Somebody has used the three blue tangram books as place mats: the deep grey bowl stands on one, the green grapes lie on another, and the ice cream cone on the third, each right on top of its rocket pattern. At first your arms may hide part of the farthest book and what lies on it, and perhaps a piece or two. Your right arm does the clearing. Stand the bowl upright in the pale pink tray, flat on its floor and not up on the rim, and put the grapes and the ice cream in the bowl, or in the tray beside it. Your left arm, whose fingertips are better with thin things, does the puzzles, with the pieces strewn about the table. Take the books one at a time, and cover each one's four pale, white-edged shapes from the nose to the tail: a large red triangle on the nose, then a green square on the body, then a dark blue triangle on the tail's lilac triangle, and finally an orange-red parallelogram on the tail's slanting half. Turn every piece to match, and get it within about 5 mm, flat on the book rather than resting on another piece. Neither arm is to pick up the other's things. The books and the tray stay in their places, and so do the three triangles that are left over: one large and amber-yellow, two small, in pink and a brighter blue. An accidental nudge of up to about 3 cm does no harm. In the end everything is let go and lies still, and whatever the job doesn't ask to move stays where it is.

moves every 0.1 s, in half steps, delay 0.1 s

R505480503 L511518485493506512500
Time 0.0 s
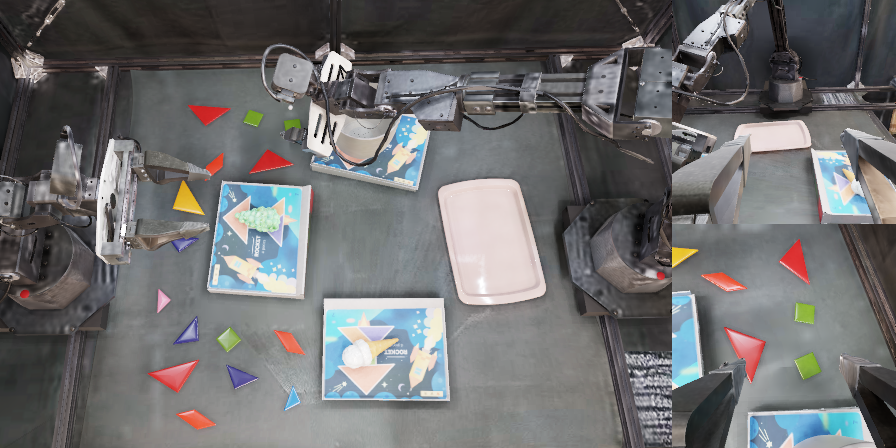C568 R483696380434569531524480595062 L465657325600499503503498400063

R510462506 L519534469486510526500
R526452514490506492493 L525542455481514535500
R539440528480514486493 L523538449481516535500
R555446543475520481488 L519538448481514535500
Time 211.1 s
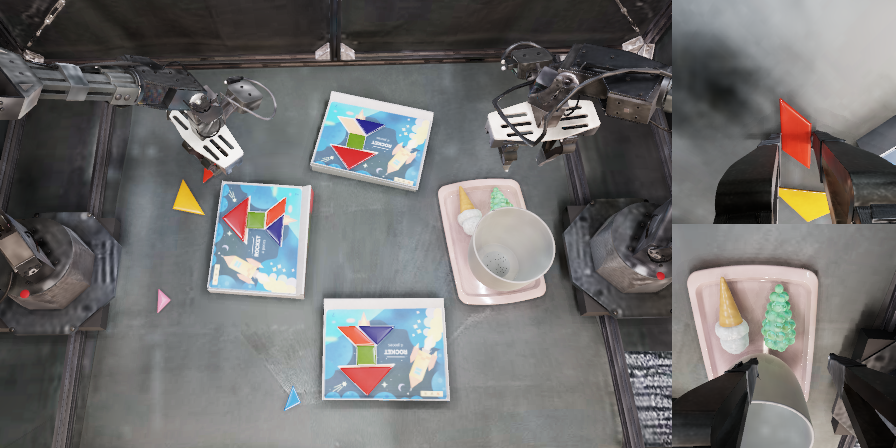C568 R576698358502600498599498512045 L447729373497600498571500429020

L515420513504468493490
L535424519506458492490
L553432523504456493490
L574450526504458493490
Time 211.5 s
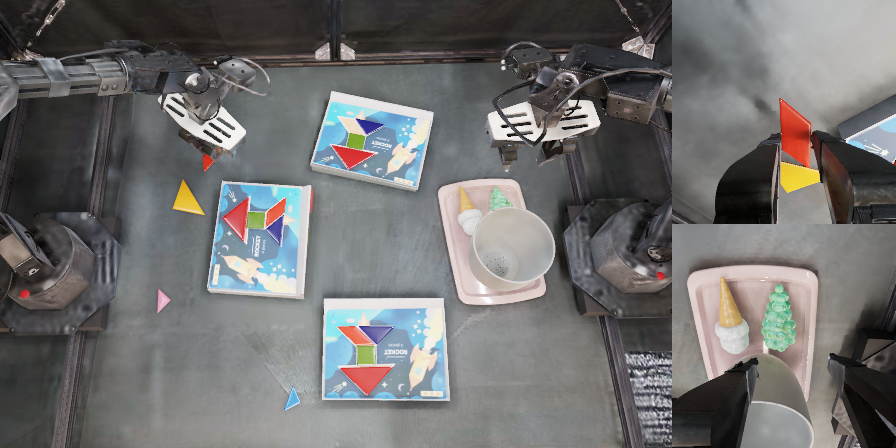C568 R576698358502600498599498512045 L450719375499600499583500445020

L586468527504460493490
L590482524504460493490
L590484524503460493490
L590486526502460491490
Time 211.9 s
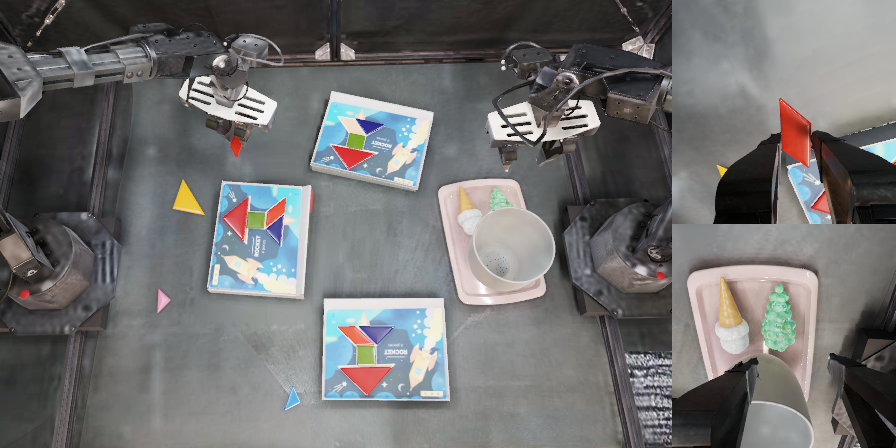C568 R576698358502600498599498512045 L463715379502600501595499469020

L590484526502460491490
L590484526502460491490
L590484526502460491490
L592482526502460491490
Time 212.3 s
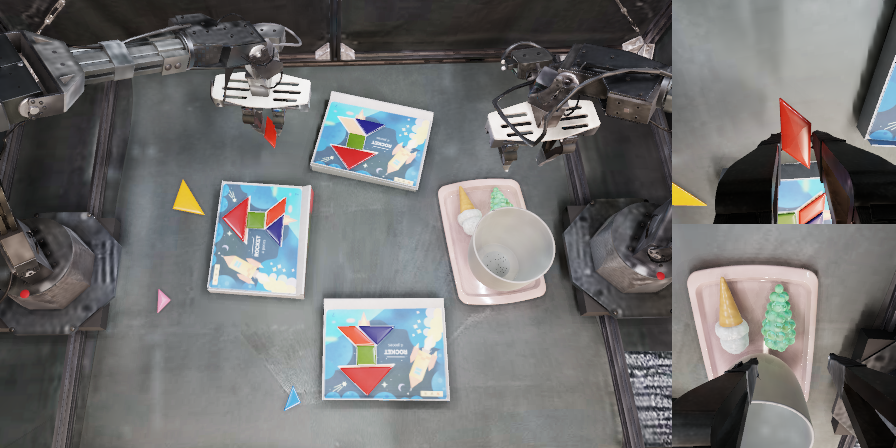C568 R576698358502600498599498512045 L479715384505600502600495499020

L592482526502460491490
L592480524502460491490
L589480522502460491490
L590478524502460491490
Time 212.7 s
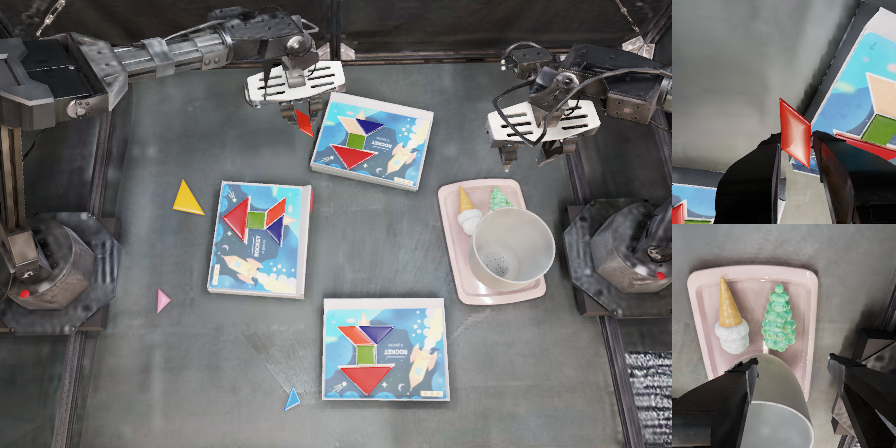C568 R576698358502600498599498512045 L493714388507600503596493525020

L584478524502464491490
L561478517503476493490
L550488513503478493490
L544494512503478493490
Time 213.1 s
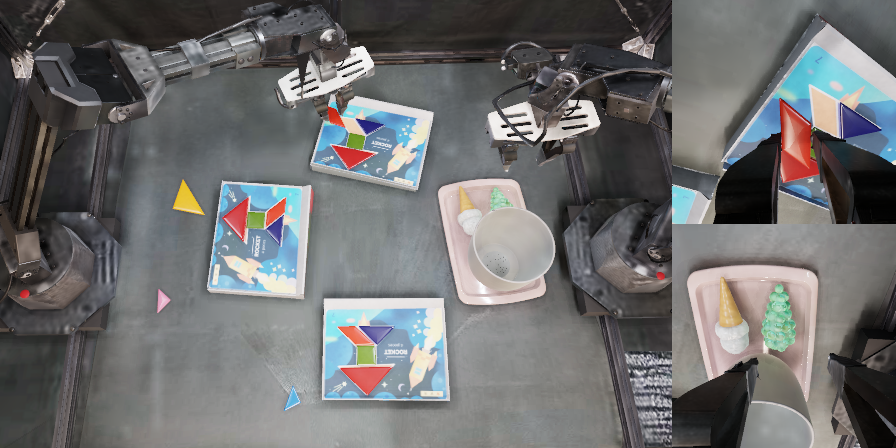C568 R576698358502600498599498512045 L503714391508600504590491542020

L542498511502478491490
L535492508503484493490
L528494506503492493490
L519496504503496495490
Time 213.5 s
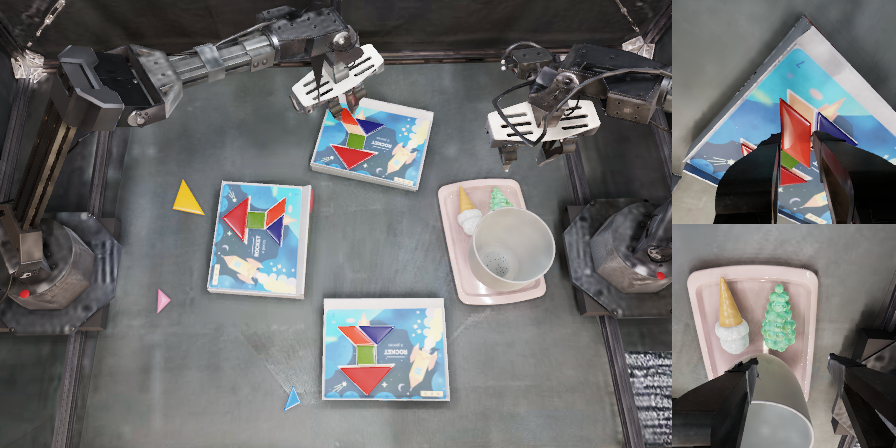C568 R576698358502600498599498512045 L508718393509599505584490553020

L516494500503498495490
L515494503503500495490
L515494503505500495490
L515498501
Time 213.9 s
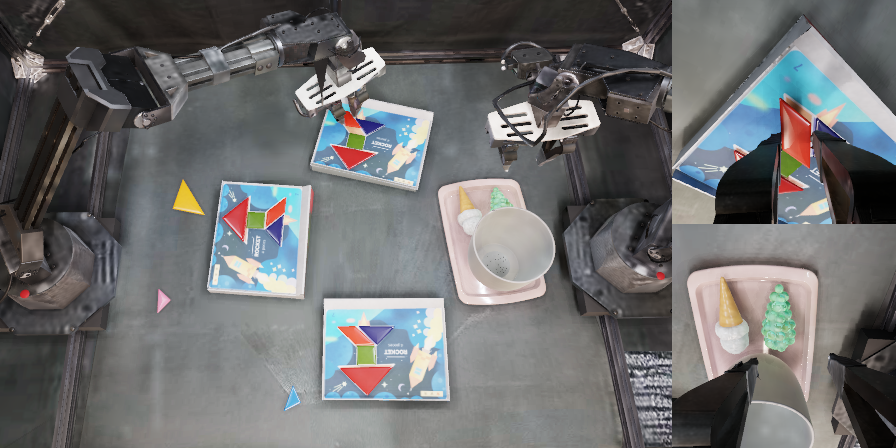C568 R576698358502600498599498512045 L509720393509599505584490554020

L513492501
L510490498
L506486499
L506486499
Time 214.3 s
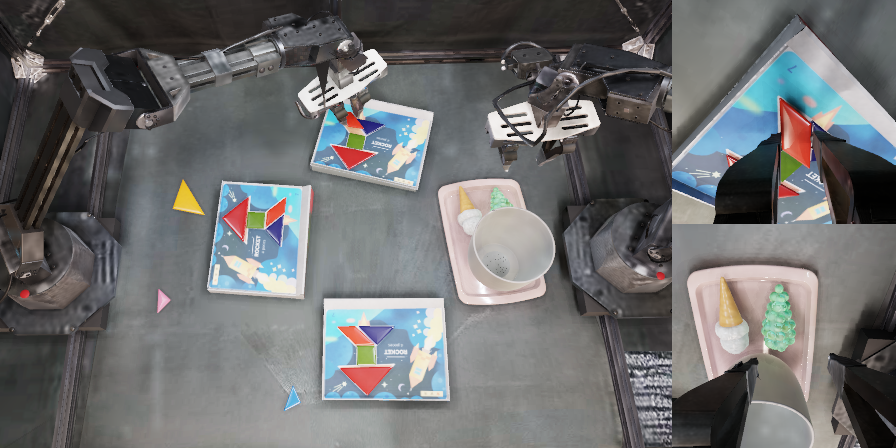C568 R576698358502600498599498512045 L510721393510599506583488554020

L506484499
L506484499
L506484499
L506486499
L504486501
L503486503
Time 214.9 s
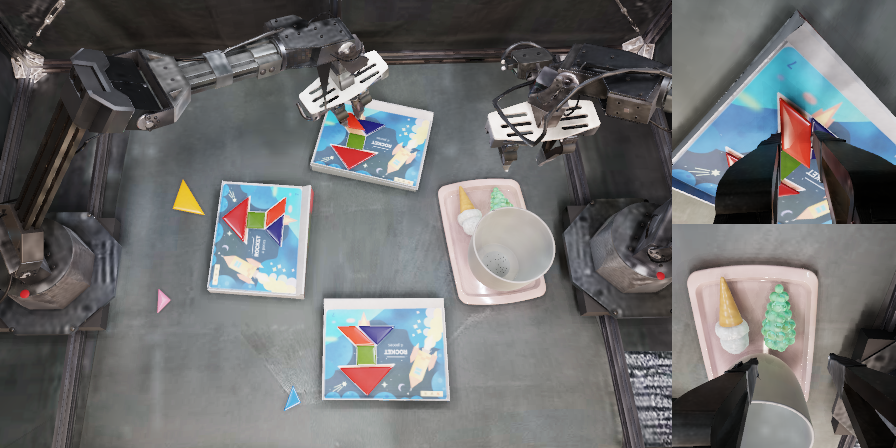C568 R576698358502600498599498512045 L510721393510599506584488554020

L503486503
L502488501
L502490501
L500496502
hold
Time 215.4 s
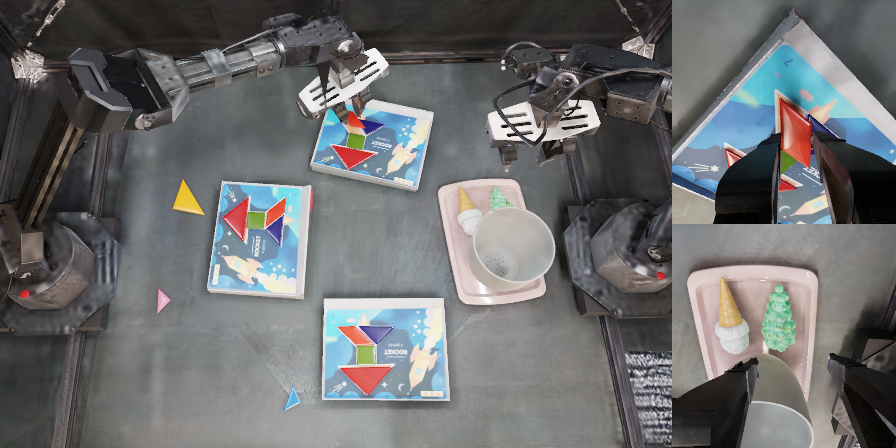C568 R576698358502600498599498512045 L510720393511599507583487554020

hold
L500506500
L499512502
L500510500
L496516499
L496524499
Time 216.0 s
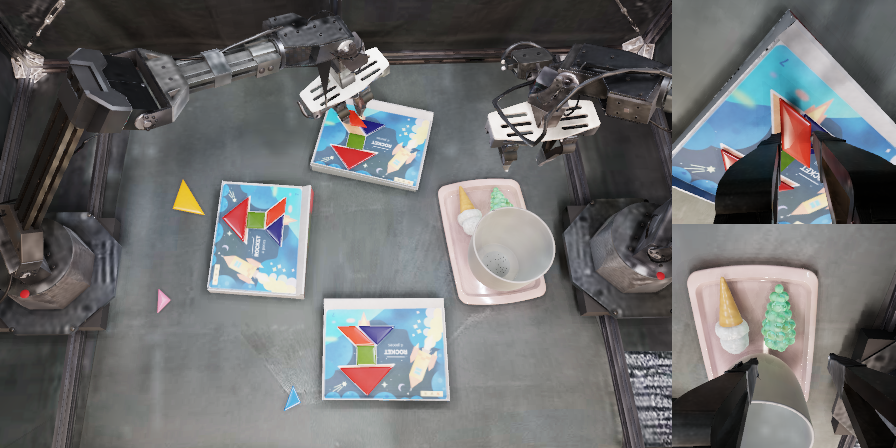C568 R576698358502600498599498512045 L511720393512599507583486554020

L493522497
L493522497
L493524497
L493522497
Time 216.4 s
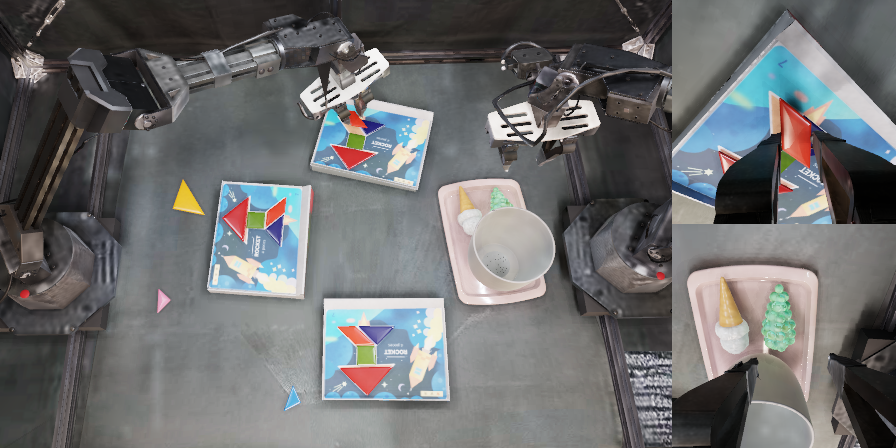C568 R576698358502600498599498512045 L511721393513599508583485554020

L491522496
L491522496
L491520498
L491520498
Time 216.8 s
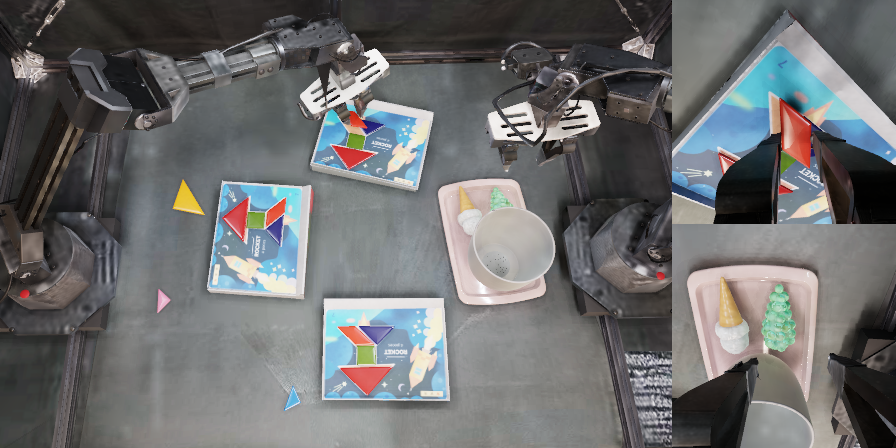C568 R576698358502600498599498512045 L511721393513599508583485554020

L493520497
L493520497
L494516499
L496514499
L498508500
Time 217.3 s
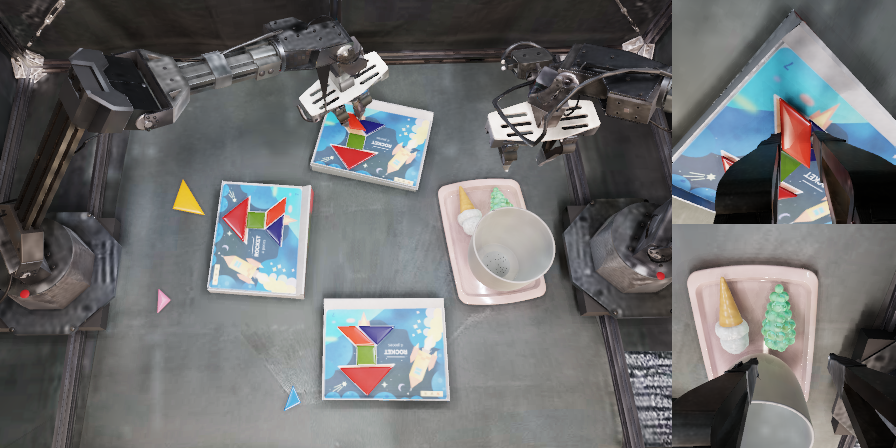C568 R576698358502600498599498512045 L510723393511599507583487554020

L498504499
L498502500
hold
hold
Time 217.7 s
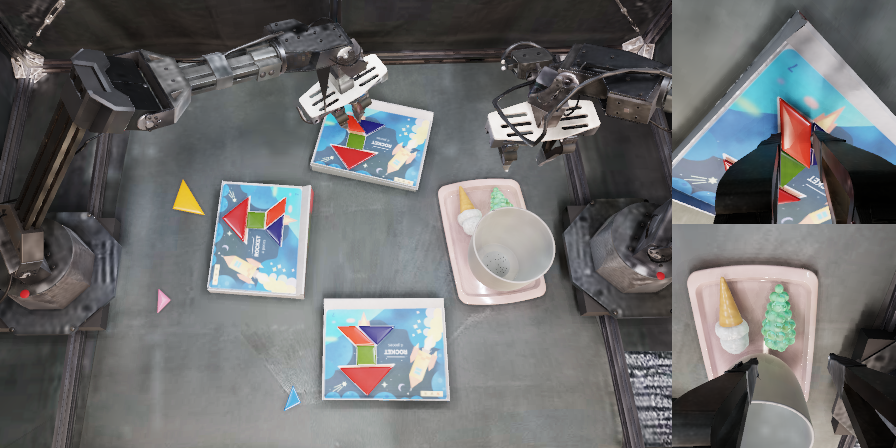C568 R576698358502600498599498512045 L510723393511599507583487554020

hold
L500500500500500500514
L500498500500500500507
hold
hold
